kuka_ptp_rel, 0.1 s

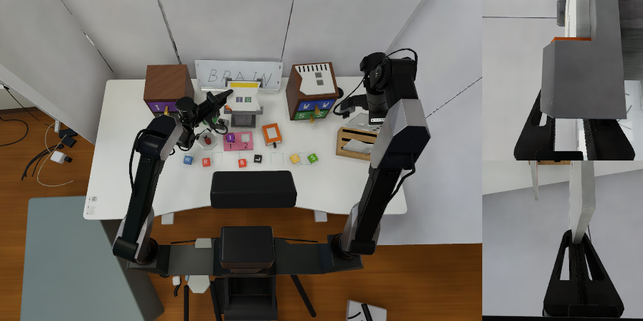R joints -4 122 -123 82 -26 -84, 372 -431 241, 1 -46 -89, 98 -16 9, 5. L joints -19 149 -75 -79 -35 92, 525 41 144, 58 -82 1, 0 0 -100, 25. Camera -10 8 983, 32 0 -95, -2 -100 0

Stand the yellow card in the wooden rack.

R: PTP_REL {A1 -0.08, A2 0.37, A3 2.03, A4 -1.42, A5 -0.64, A6 0.40}
R: GRIP(0.0)
L: GRIP(23.5)
